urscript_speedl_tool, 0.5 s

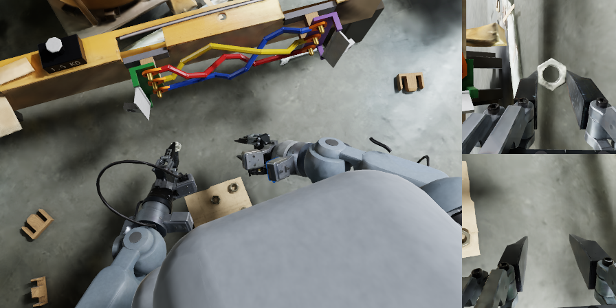R 20 1065 203, -60 76 25, -15 -42 90, 42. L -144 1046 198, 13 53 84, 18 82 -54, 25. Camera 1206, 0 98 17, 100 0 0

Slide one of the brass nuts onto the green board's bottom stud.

speedl(in_tool([-0.022, -0.126, 0.041, 0.47, -0.21, 0.18]), a=5) # right
rq_move(148) # right
speedl(in_tool([-0.013, -0.118, 0.040, 0.65, 0.02, 0.28]), a=5) # left
rq_move(255) # left
